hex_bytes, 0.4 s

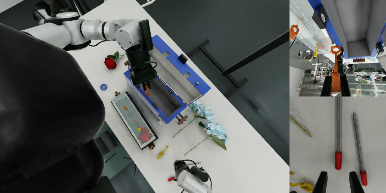R 190 845 -239, -4 100 -1, 14 0 -99, 35. L 8 602 181, 22 77 -60, 92 4 39, 12. Camera 894, 0 98 22, 100 0 0

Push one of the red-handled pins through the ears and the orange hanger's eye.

8007FC8008008008009857319E87F767D9CB7D0FFF
